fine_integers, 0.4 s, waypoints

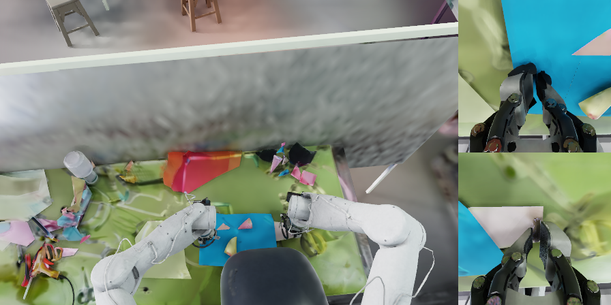R 405 -218 18, 0 1 -100, -28 -96 -1, 8. L 415 128 13, 0 0 -100, -8 -100 0, 0. Camera 76 40 1271, 50 -3 -87, -10 -99 -2
40467,-21755,1779,-31018,4454,-4,820,41462,12753,1261,-31381,1269,27,0

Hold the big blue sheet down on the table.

39511,-34618,1903,-31045,4542,6,0,41382,12723,838,-31359,1365,32,0
